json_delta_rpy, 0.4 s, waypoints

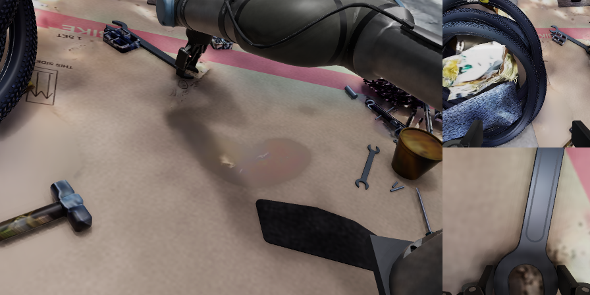R 859 -66 20, 7 15 -99, 90 -43 0, 66. L 368 441 749, 48 -1 -88, -1 -100 0, 87. Camera -237 -61 708, 75 -11 -66, 3 -98 20

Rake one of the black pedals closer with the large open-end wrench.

{"right": {"position": {"x": -2.0, "y": -3.1, "z": 2.3}, "rotation": {"roll": 0.0, "pitch": 0.0, "yaw": 8.6}, "grip": 0.29}}
